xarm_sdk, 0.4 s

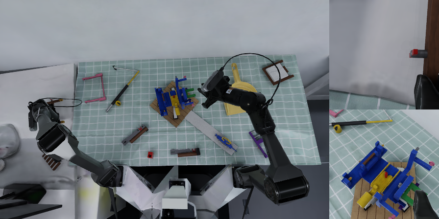R 324 -109 306, 48 60 -64, 79 -62 1, 19. L 249 614 64, -5 20 -98, 97 23 0, 10. Camera 0 -11 1062, 30 6 -95, 1 -100 -6
right.set_servo_cartesian([323.9, -108.8, 306.3, 179.4, -50.2, 52.3])
right.set_gripper_position(163)
left.set_servo_cartesian([249.2, 613.7, 64.2, -179.8, -12.1, 103.1])
left.set_gripper_position(82)

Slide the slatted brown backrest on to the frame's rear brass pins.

right.set_servo_cartesian([308.3, -120.1, 299.0, 180.8, -51.0, 51.3])
right.set_gripper_position(157)
left.set_servo_cartesian([259.8, 605.9, 76.3, -179.9, -12.1, 99.2])
left.set_gripper_position(0)
